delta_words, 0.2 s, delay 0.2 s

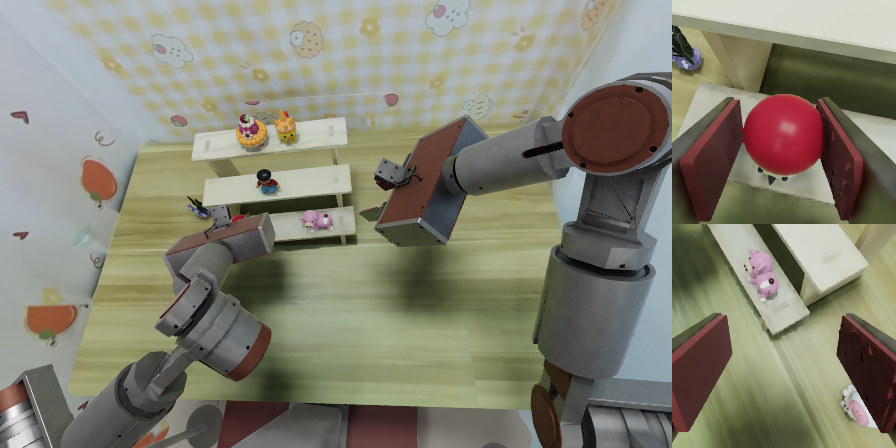R 24 432 225, -52 81 27, 46 0 89, 52. L -244 537 242, -18 74 65, 96 0 27, 35. Camera 627, -9 91 40, 100 10 0

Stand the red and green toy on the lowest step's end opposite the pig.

R right 0 L down 4 tipaway 0 close 13
